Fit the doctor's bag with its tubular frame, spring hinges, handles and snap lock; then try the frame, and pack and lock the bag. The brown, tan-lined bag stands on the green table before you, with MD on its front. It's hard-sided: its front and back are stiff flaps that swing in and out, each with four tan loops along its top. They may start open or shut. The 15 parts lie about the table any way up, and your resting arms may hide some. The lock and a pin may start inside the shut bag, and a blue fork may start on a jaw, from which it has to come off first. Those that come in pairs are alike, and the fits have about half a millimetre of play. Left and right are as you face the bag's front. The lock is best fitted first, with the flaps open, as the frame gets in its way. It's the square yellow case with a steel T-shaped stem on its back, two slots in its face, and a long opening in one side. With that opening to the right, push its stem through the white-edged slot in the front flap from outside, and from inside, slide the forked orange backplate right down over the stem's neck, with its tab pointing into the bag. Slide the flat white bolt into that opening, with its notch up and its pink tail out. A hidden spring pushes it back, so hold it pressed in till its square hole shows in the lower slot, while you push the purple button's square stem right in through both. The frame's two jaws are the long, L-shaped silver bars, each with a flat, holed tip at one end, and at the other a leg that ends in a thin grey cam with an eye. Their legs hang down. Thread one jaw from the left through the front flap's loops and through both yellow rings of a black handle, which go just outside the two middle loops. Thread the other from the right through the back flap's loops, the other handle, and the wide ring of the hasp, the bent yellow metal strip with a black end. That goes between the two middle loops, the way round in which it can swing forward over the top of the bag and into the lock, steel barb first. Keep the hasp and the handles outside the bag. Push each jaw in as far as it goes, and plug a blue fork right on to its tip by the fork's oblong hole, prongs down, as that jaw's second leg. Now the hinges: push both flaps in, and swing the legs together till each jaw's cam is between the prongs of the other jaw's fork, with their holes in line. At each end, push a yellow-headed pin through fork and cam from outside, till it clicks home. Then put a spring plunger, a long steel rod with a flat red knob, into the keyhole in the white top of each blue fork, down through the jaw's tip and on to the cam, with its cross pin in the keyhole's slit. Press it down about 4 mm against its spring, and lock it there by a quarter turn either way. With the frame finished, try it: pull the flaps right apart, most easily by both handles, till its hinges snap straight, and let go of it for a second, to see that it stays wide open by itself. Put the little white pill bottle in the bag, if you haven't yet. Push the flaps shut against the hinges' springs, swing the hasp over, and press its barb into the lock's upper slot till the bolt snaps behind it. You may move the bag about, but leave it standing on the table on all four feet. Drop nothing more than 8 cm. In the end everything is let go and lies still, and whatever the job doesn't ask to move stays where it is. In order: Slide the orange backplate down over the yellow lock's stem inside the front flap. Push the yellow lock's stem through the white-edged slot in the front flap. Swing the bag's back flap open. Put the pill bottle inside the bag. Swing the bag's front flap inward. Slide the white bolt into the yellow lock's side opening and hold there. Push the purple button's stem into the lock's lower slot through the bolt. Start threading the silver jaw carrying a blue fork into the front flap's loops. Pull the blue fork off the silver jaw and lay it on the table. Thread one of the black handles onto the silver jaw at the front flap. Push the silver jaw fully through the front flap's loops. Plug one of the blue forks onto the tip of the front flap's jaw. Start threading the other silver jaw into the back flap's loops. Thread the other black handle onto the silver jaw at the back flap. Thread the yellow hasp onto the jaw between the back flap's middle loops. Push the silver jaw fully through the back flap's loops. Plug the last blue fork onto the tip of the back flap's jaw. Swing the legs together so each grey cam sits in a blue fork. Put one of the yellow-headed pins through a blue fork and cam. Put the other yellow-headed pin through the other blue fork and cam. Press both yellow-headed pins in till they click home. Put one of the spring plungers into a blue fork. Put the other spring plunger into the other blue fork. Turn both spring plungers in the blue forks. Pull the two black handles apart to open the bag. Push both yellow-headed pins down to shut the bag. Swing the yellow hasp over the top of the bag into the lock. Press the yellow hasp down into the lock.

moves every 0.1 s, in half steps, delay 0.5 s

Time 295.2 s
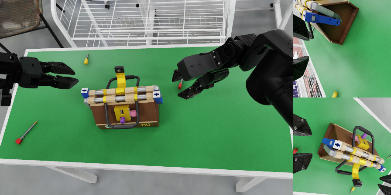C564 R495688339444583506465470589034e560624255 L415689357564571529448512585035e336618268

R514524518511482471500 L492526537506462501500
R516526518510482469500 L490526537506462501500
R520528518512484468500 L492526535506462501500
R518526516512484468500 L488526538506462503500e525544505
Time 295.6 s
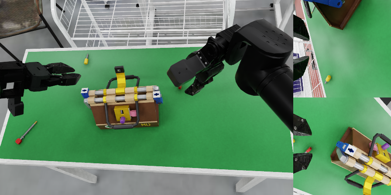C564 R500694343466594509447473580034e556622260 L413694365552570548427508568035e336622267

R516526516510482469500 L490526537506462501500e531548507
R512524515509484471500 L490524535506464499500
R513522511509486475500 L489522529506470501500
R513518509508490479500 L491516523504476502500
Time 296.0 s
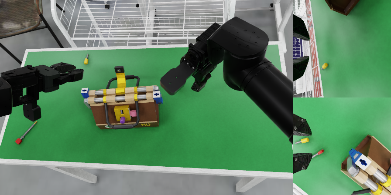C564 R504699347486598515432480571034e552622263 L411700373535568564411504545035e339628268

R504512504503494490500 L494508515502486500500
R502510502501494492500 L494506515502488500500
R507510505503494490500 L490506515502486502500
R504512504503494488500 L493508513502488500500
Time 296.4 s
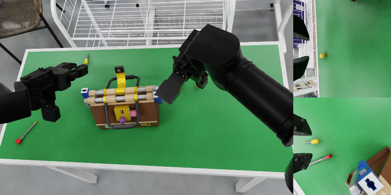C564 R508703351505597523422490562034e549622266 L409705379517566573402501522035e344635270

R504512504505494489500 L492506515502488500500
R507510505505494489500 L490508515502486502500
R506512503503494490500 L494506515504486502500
R502508502501496494500 L493504511502490500500
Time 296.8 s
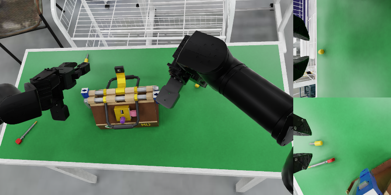C564 R509705352512596526419495558034e547622267 L409707382510565575401500512035e348638271

R500504500 L494500505
L493496505
L494496505
L494496503
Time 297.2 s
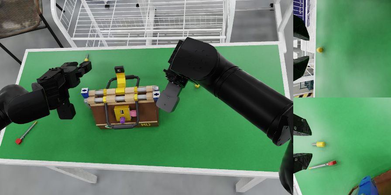C564 R510706354518594529416499554034e546622268 L408709384503564577400500504035e351641272

L494496503
L494496503
L494498505
L494498505
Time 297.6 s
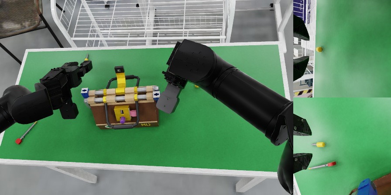C564 R510707354519594530416500554034e546622268 L408709384502564577400500503035e352641273

L496498502
L498496502
L498496502
L498498502
L498498502
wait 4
R502518502 L497514510
R504532504 L498528516
R506532499 L497526512
R504526502 L499524508
R502522502 L499522510
R502524500 L499522508
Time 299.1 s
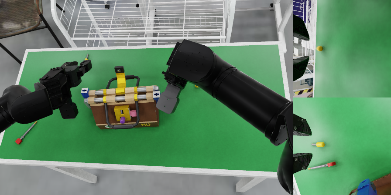C564 R510707354519594530416500554034e546622268 L407709385502564577400500502035e353642273

R502520500 L499518506500498502500
R502518500 L498516504
R502510500 L500512502
R502510500 L498512502
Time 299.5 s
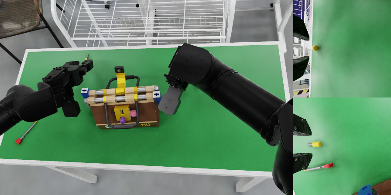C564 R511713355519594530416500554034e544624269 L407714388501563577400500502035e356643274

R502514502 L502514504
R502514500 L500512504
R502508498 L500508500
L500504500
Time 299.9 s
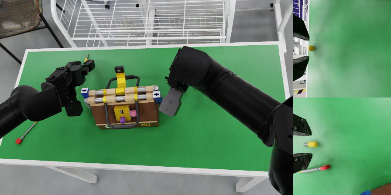C564 R511716355519594530416500554034e543626269 L407716389500563577400499501035e359644275

R500502498498500500466 L502504498500500500465
R500502498498500500466 L500502498500500500465
R500502498500500500474 L500504498500500500474
R500500498500500500491 L500502498500502500489
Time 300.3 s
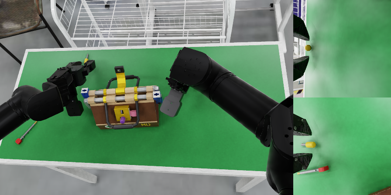C564 R511718355519594530416500554034e542626269 L407718390500563577400499501035e360645275

R500500500500500500490 L500502498500502500489
R502500500500500500490 L500502498500500502489
hold
L504504498
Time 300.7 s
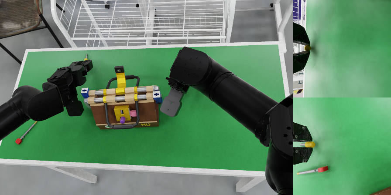C564 R511718355519594529416500554010e542626269 L407718390500563578400500500012e360645275

hold
hold
hold
hold
